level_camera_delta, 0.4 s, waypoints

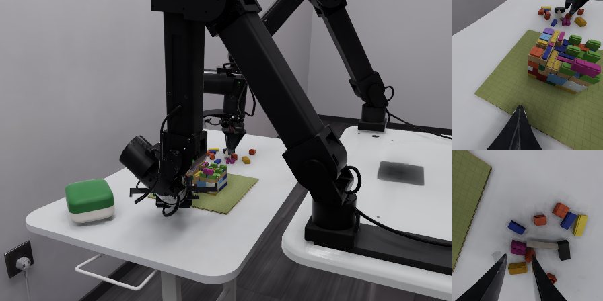R 11 369 1043, -10 100 0, -11 -1 99, 33. L -104 393 796, 0 57 82, 100 -1 1, 0. Camera 409, 0 34 94, 100 0 0

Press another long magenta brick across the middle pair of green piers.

R499499498499500501500 L500500500500499500500
